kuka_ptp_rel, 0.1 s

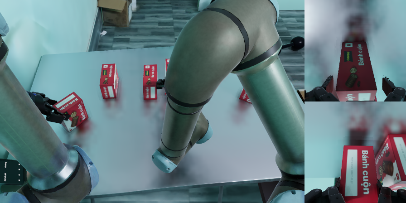R joints -41 -134 -132 40 52 34, 581 -88 100, 82 1 -57, -1 100 0, 57. L joints -43 -102 -146 -25 55 95, 433 340 97, 39 -42 -82, 73 69 0, 88. Camera -107 -5 859, 60 0 -80, 0 -100 -1

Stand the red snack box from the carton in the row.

R: PTP_REL {A1 0.12, A2 -1.28, A3 0.23, A4 0.98, A5 -0.08, A6 0.11}
R: GRIP(17.1)
L: PTP_REL {A1 -0.09, A2 0.02, A3 -0.14, A4 0.37, A5 0.01, A6 -0.41}
L: GRIP(47.2)
